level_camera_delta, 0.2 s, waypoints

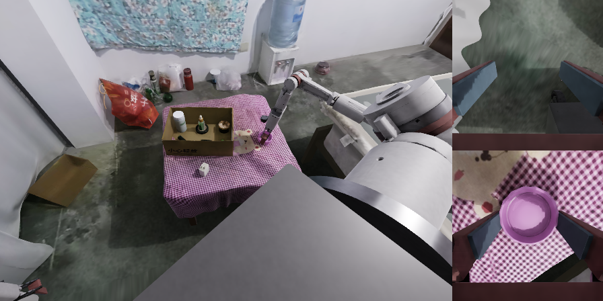R 188 763 673, -13 99 8, 50 -1 87, 68. L -607 824 40, 0 100 3, 75 -2 66, 78. Base. Head -42 51. Camera 781, 0 79 62, 100 0 0

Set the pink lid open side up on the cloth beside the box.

R502503500499499499511 L500500500500500500500 B500500500 E501499
